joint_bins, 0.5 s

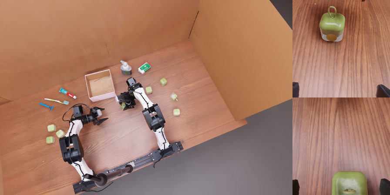R joints 7 124 93 -57 -41 -81, 403 -98 93, -4 65 -76, 100 -1 -5, 72. L joints -7 125 74 -23 62 70, 392 50 69, 2 -89 -45, -100 -4 2, 70. Camera 3 -113 1429, 28 -11 -95, -37 -93 0

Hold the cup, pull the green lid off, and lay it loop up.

128 129 130 126 128 128 203 111 147 132 177 121 91 198
